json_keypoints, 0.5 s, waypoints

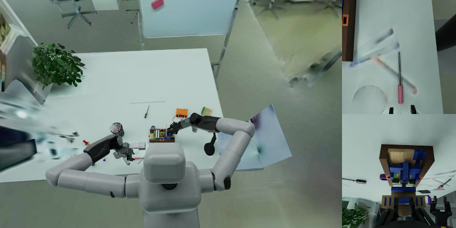R 437 -24 109, 8 71 -70, -100 7 -4, 20. L 276 242 56, -1 -24 -97, -100 2 0, 35. Camera -170 4 1345, 51 -3 -86, -6 -100 0
{"right": {"points": [427.1, -108.7, 192.9, 456.7, -24.9, 109.8, 417.3, -22.1, 108.1]}, "left": {"points": [277.7, 271.2, 172.9, 249.0, 242.8, 56.6, 303.8, 241.5, 56.4]}}

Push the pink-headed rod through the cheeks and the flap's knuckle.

{"right": {"points": [428.9, -108.2, 193.1, 448.5, -23.5, 109.8, 428.5, -22.1, 108.8]}, "left": {"points": [276.7, 262.7, 131.6, 249.3, 235.1, 15.0, 303.0, 234.0, 15.0]}}
